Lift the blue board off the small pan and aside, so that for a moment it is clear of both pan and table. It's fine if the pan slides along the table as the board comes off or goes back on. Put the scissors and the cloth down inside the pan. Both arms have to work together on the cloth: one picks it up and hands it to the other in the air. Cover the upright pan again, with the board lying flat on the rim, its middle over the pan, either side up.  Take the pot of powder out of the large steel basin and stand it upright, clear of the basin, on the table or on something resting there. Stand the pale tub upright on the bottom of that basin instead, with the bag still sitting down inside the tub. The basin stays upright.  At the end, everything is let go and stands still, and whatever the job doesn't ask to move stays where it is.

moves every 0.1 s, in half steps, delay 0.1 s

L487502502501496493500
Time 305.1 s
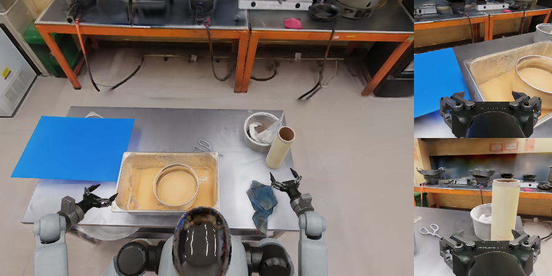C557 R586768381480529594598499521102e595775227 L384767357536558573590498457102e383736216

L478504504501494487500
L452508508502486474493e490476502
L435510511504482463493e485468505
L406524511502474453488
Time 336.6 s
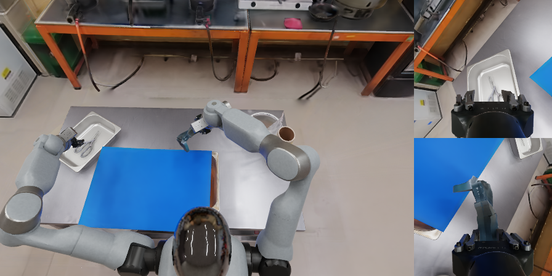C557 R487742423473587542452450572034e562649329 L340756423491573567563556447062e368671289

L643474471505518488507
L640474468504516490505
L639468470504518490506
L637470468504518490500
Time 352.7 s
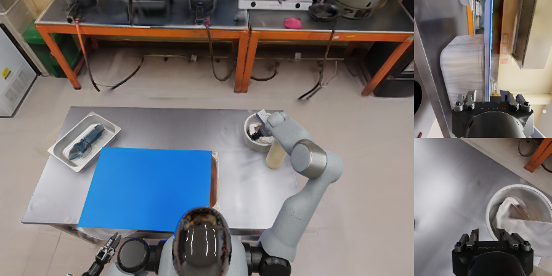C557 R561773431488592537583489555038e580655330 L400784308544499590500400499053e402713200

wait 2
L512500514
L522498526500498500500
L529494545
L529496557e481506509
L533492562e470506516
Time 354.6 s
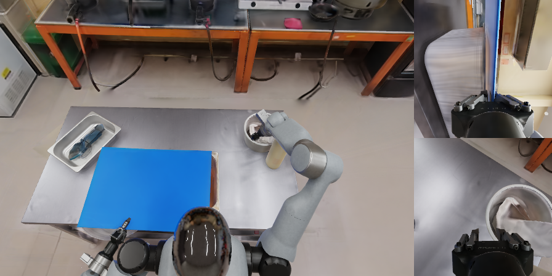C557 R561773431488592537583489555038e580655330 L411784328543499590500400499006e396716203

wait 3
L495484506501498499494
L491470510501496499494
L481444521501494499494
L477422528503492500494
L472402539506488500494
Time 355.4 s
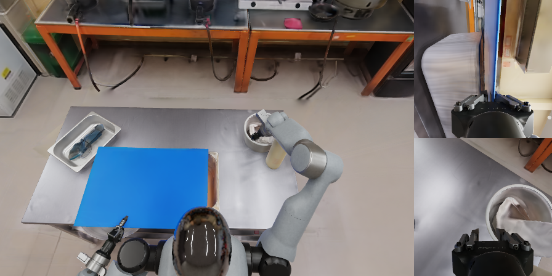C557 R561773431488592537583489555038e580655330 L405776331537502593501400501009e398710202

L468392547506488497493
L484426532506494497491e524492489
L503466511507500498488e518514489
L509486502506500497488
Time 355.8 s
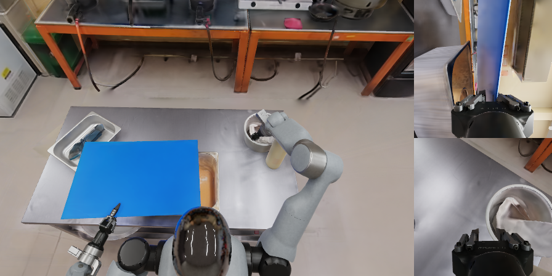C557 R561773431488592537583489555038e580655330 L402766336534501594501400501013e400706201

L502482504506500497488
L502482504
L502482504
L500486503
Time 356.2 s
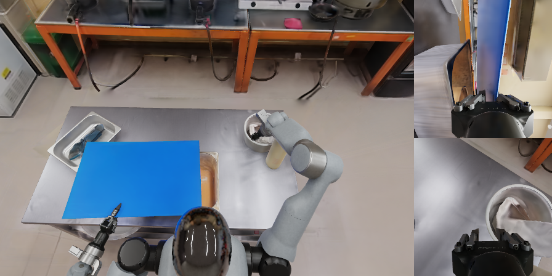C557 R561773431488592537583489555038e580655330 L402766336534500594500400499013e401707201

L501490501
L501494501
L501496501
hold
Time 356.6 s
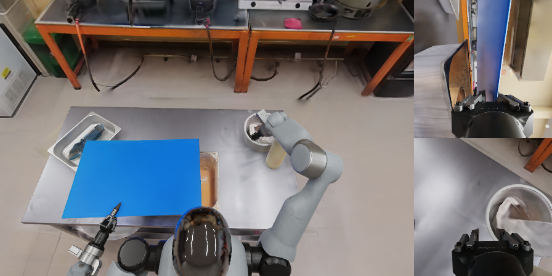C557 R561773431488592537583489555038e580655330 L402765336534499594500400498013e401707201

L492492509500496500490
L482484519500494500490
L470476530499492501490
L466474537499490501490e508522494
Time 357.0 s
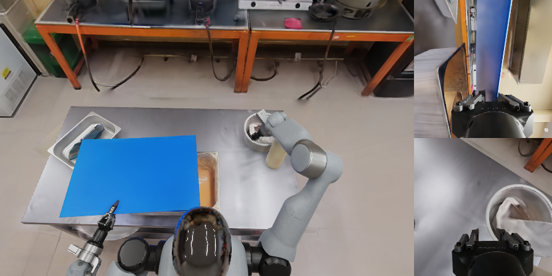C557 R561773431488592537583489555038e580655330 L397760341529498596500400498014e400709201

L446478559499484501490e497548497
L427482577500480500490
L412490588500478503490
L412502588500478503490e451576533
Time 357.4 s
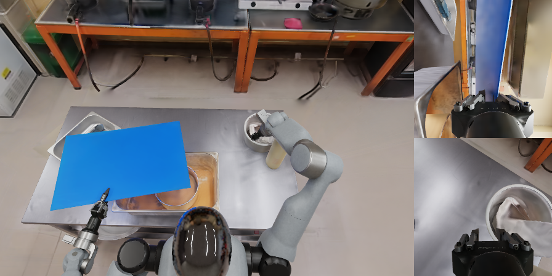C557 R561773431488592537583489555038e580655330 L385757355516498599499400498014e395717204

L408508589499476501490e455590537
L404502591499476501490
L405502592500476503490
L407502593500476503490
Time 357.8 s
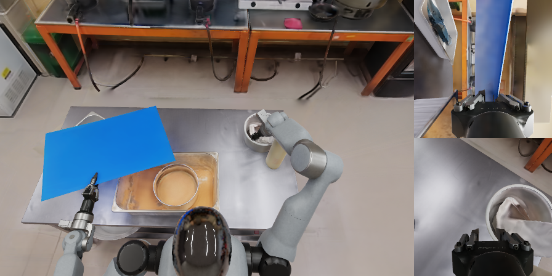C557 R561773431488592537583489555038e580655330 L366757374499498600500400498015e384731214

L404504591499476501490e454574571
L405506589497476503490e461580575
L413508580500478503490
L421514574500480503490
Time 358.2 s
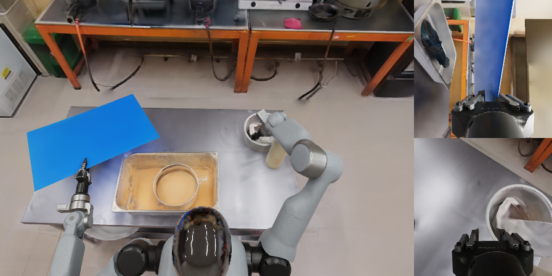C557 R561773431488592537583489555038e580655330 L348758392481498598499400498016e375743228

L438538559497486503490e482554565
L446550548499488504490e497564557
L456572533499490501490
L463584526497492503490
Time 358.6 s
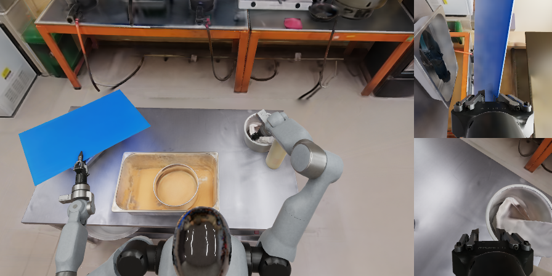C557 R561773431488592537583489555038e580655330 L338771403472499596499400498016e372755241

L475588518499496504490e513554533
L481588515e525564529
L479588511499496501490
L478590510497494503490
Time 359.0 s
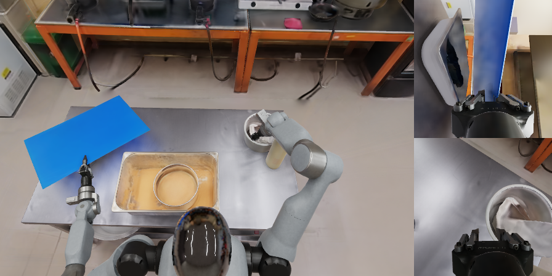C557 R561773431488592537583489555038e580655330 L336787405471499596499400499016e374762247

L482578508
L485576505
L487560502496498502487e518530516
L489546501496498502489e516526512
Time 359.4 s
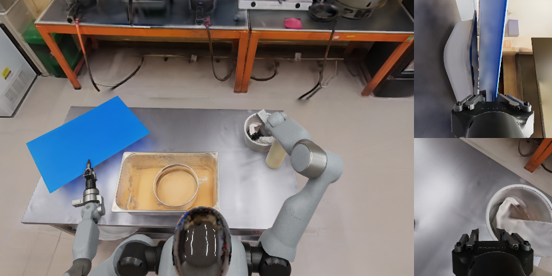C557 R561773431488592537583489555038e580655330 L335800407470498595499400497009e376769252

L492534500497498503491
L493530499497500503492
L493520499496500502492
L494512500496500502493
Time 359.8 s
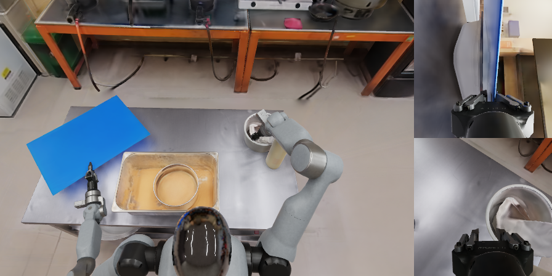C557 R561773431488592537583489555038e580655330 L334804407469498595500400497007e378771253

L497510500
L496508499
L496508499
L496508499
L496506499
L497504500
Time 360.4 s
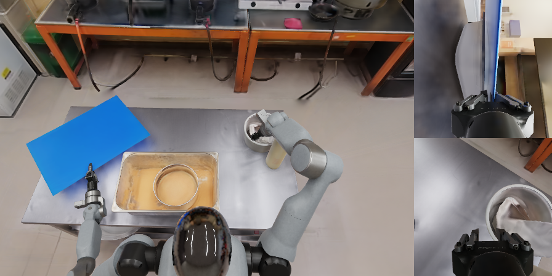C557 R561773431488592537583489555038e580655330 L334805407469499595500400498006e378771253

hold
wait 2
L500500500499500501534
L500500500499500501534
L503504497500500500527
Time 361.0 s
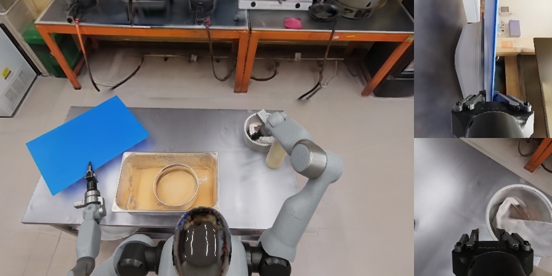C557 R561773431488592537583489555038e580655330 L333802408469497595501400497034e378771253

L505518491497500497509
L513520471
L523518451
L536516419
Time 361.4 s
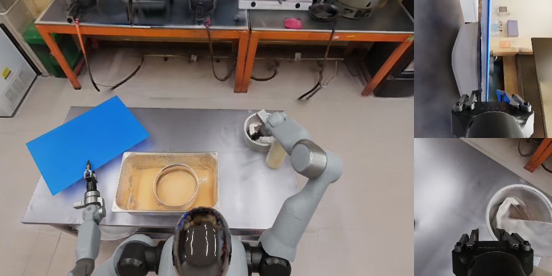C557 R561773431488592537583489555038e580655330 L335803403469497595501400498039e379769248

L546512399
L555508401499502504500
L555500413499506507500
L551486450502512515500
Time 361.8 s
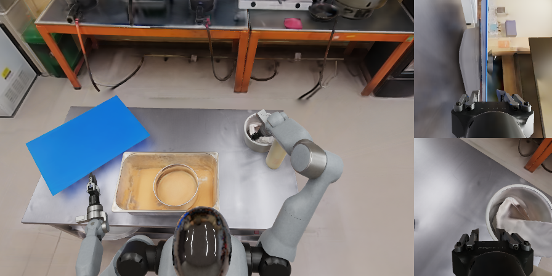C557 R561773431488592537583489555038e580655330 L344802384471496596504400497039e383765235

L549478479504518525500e505486480
L559462494507526536500e491482495
L563452493509530546500
L579440496511538559500
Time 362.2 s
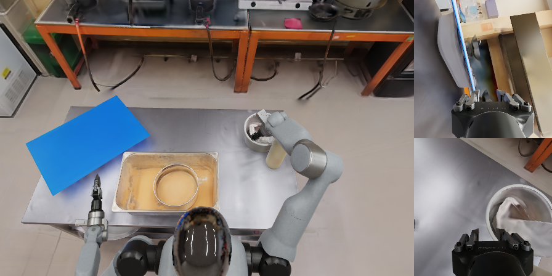C557 R561773431488592537583489555038e580655330 L357791382492483598530406486039e381759232

L591428499514544567500
L595422500515546570500
L596420498516546571500
L610432498517552570500e454442539
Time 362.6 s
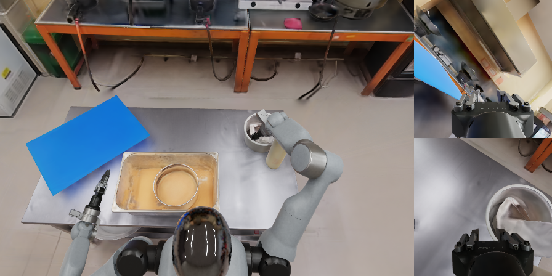C557 R561773431488592537583489555038e580655330 L378773383537478590563435458039e370747238

L622446497516556569500e457446547
L630468494511558565500
L643484492510560560500
L631494490511562562500
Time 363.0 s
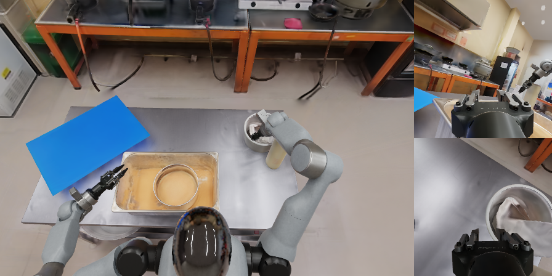C557 R561773431488592537583489555038e580655330 L406764382578499562560474424039e361735250

L614496488511560565500
L575498490516554569500
L549498488520552570500
L528498493523550573500
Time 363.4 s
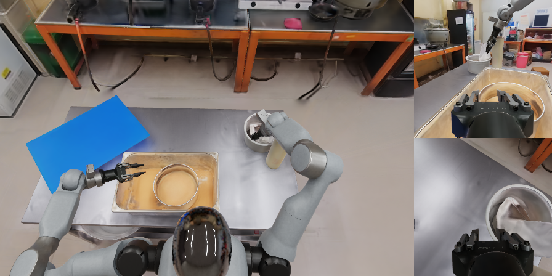C557 R561773431488592537583489555038e580655330 L424764379588539527526507404039e355725268

L524496492523550573500
L524496492524548571500
L524498489524550571500
L525498488521546566500
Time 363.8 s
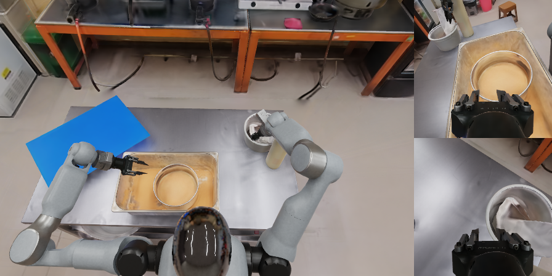C557 R561773431488592537583489555038e580655330 L429763378556582508475527407039e355714286

L524498489518542560500
L520508478514538550500
L521516468510534542500
L519534444503532538500
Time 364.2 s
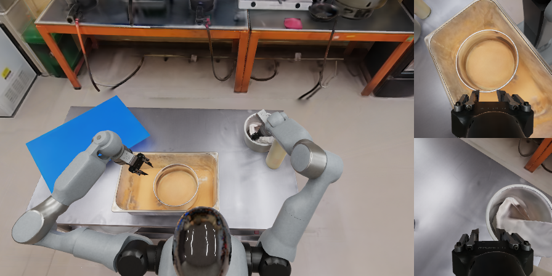C557 R561773431488592537583489555038e580655330 L433764373525597506442520421039e357705298

L522546425497532533500
L520554416494528530500
L517554416493526529500
L515544430494522522500
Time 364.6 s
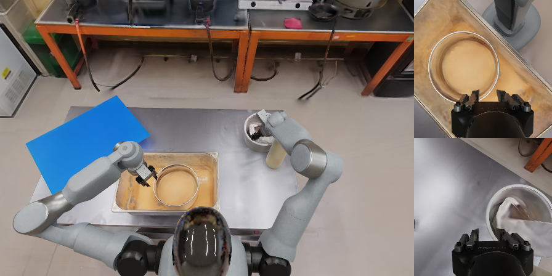C557 R561773431488592537583489555038e580655330 L437773357504600501425504434039e360698303

L510534447495516517500
L504520471498508509500e510470509
L501512487e504480498
L500506500
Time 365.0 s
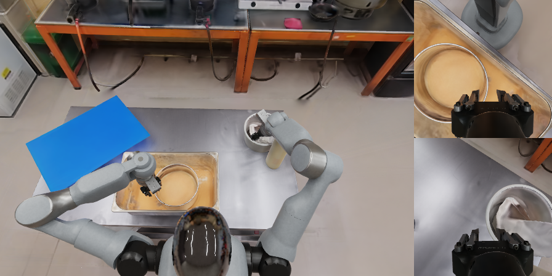C557 R561773431488592537583489555038e580655330 L437776353498600500422499438039e362694306

L501506499
L501504499
L501504499
hold
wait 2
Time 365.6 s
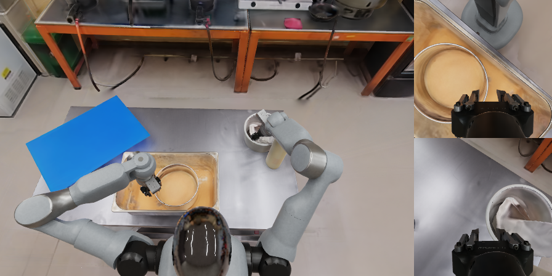C557 R561774432488592537583489555038e579657332 L438777353499600500422499438039e362694306

hold
R497514519 L500524500
R493528534 L499546501
R486556542 L497570494
R484572547 L498584496e511490518
R486584542 L500592492e514484526
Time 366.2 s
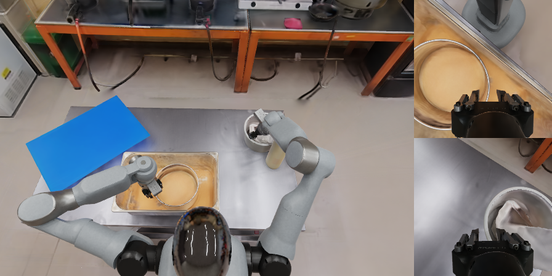C557 R559785440488592537583489555038e578665340 L438792353500600500422500437039e363695309

R488584540 L496590496
R490572532e507564539 L498576493
R491558524e511556529 L497558494
R495530514500502503462 L497530500499500501461
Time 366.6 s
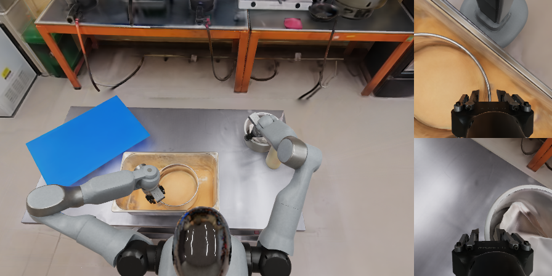C557 R557797445488592537583489555038e577673347 L438806352499600499422499438039e364694313

R500510506500502500462 L497508500499500501461
R504498504500500500475 L499500504500500500473
R501498501500500500494 L497500500500500500492
R500500500500500500495 L497500500500500500494
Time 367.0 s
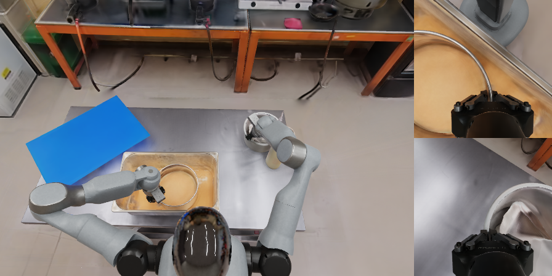C557 R557799446488592537583489555006e577676348 L438807353500600499422499438007e365694314

R500500500500500500495 L497500500499500501494
R500500500500500500495 L497500500500500503494
hold
hold
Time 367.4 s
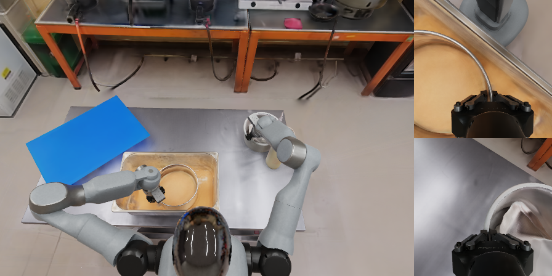C557 R557799446488592537583489555006e577676348 L438807353499600499422499438007e365694314

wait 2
L499484499
L499466499
R500482500 L503436500
R500464500503500497495 L506414503500500497495
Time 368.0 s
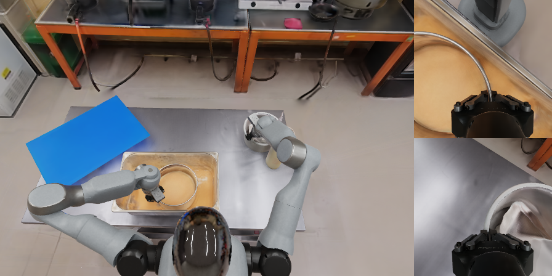C557 R557798445488592536583489555006e577674347 L436801350496600496422495437005e364693312

R494426503504500496495 L512394514504502496500
R490398508507500495495 L517380523508502494494
R481376509506500497495e497440459 L512378522510500495492e503454462
R476370505e494442459 L511378521510500495492e508444461
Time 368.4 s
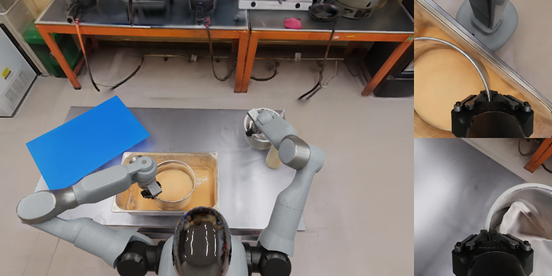C557 R555782444491593537583486555006e576667343 L436780350497600495422495437008e363689306

R482414508 L508424521508502497492
R498462511 L508472521506500497492
R503496503 L509492514
R503498503 L509492511
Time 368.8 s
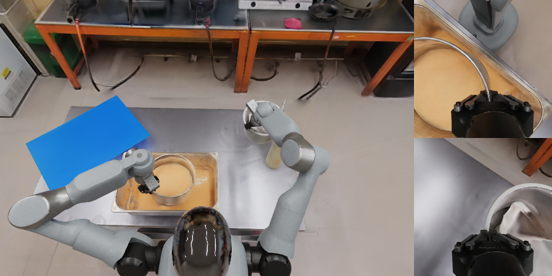C557 R553772445490592538583486555006e576662339 L436771351497600496422495437008e364683302

R503496503 L509492511504500496492
R502496504 L510492512504500496492
R502496504 L509492511504500496492
R502496504 L506494508
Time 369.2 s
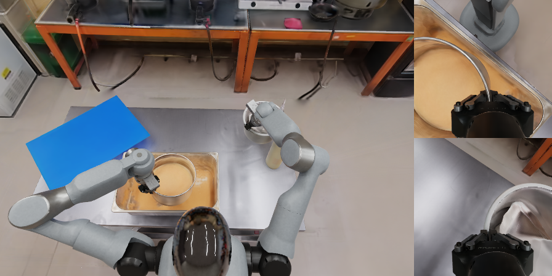C557 R553772445490592538583486555006e576662339 L437771352498600498422497437008e364683302

R502496504 L502498504
R501496501
R501498501
hold
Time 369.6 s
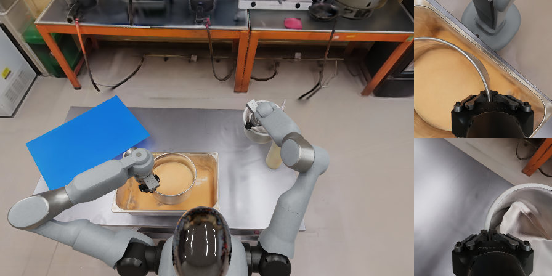C557 R553772445490592538583486555006e576661339 L437770352499600498422498437008e364683302

R496484499 L500484503
R491470495 L500468503
R485446492501496501495 L500448503e513460482
R478434488 L499436504e519448476
R470432470501492501495e480456463 L497436521
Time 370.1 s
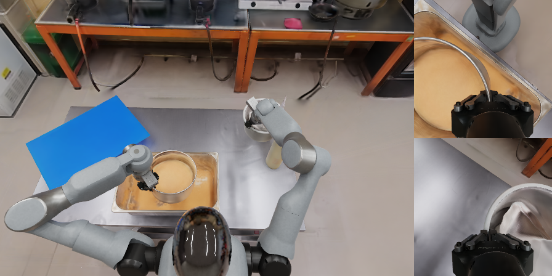C557 R551762444490592538582486555006e575657335 L438761352499600498422498438008e366678300

R461438451500486500495e481450453 L496442534501496501492
R454460420497478500495 L500458557501492501492e540438510
R452476399499472501495 L499474575501488501492e552434523
R441488375499466501495 L498492603500484500492
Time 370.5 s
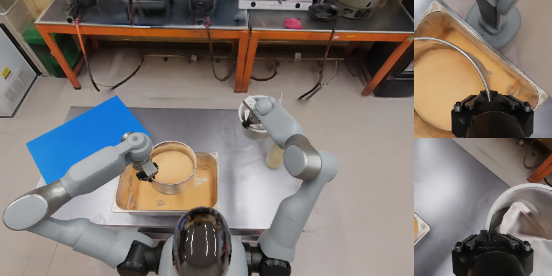C557 R542753427484592537570485569006e575647322 L438752365499600499425498434008e376666304

R439492365499464501495 L499502623500482500492
R433494360497462503495 L501506636500482500492e579458580
R436496360497462503495 L502502640500482500492e586464581
R432494364499458501495 L498502642501480501492
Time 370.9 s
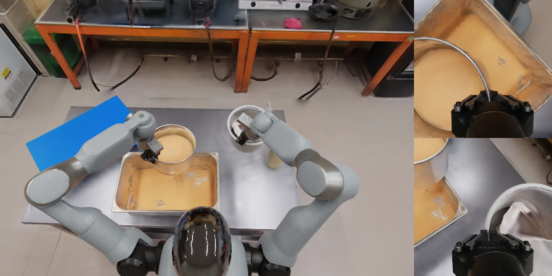C557 R530751400474592531549485586006e579640307 L439753391499600498433498426008e390661319

R427494366497456500495 L494504643501480501492
R422494378497452500495 L501504642501480499492
R421494387499448501495e528502472 L503500639501482499492e592520586
R423496403499448501495e529508492 L498510620503484500492e584522574
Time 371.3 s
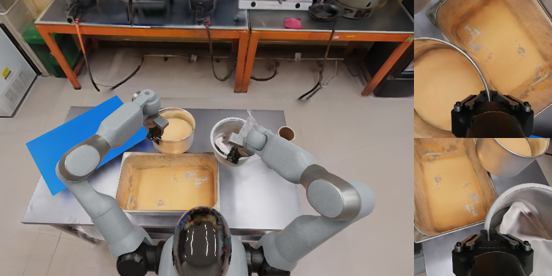C557 R517750379467592521520485597006e581638299 L441756415500600497441497419008e403663335

R421496414497448503495 L492520601503486503492
R422496426497448503495 L491542573501488501492
R426498430499450501495 L494558551501492501492
R427498431500450500495 L497582530
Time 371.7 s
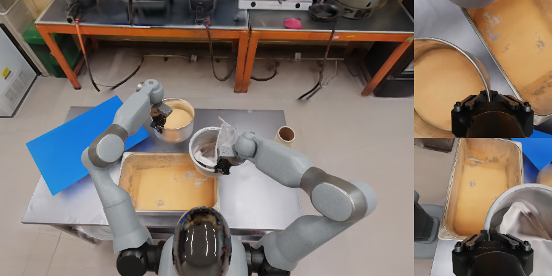C557 R502749364460592507483485597006e582639301 L440764431499600498447498415008e414670346

R426498430497448500495e490510540 L495600514e517532526
R435500438497454500495e494516546 L494610500e514532523
R441498449499462501495 L497612494
R456514460499470501495 L498600496
